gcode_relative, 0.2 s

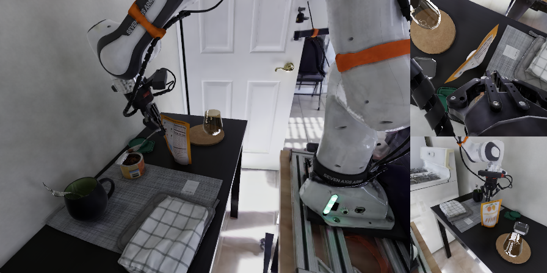R 530 -33 167, -30 -13 -94, -39 92 0, 14. Camera 183 508 534, 28 -80 -54, -95 -31 -4

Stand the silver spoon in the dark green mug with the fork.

G91 G1 X0.2 Y0.5 Z-0.2 A-0.1 B0.1 C0.2 S0.5
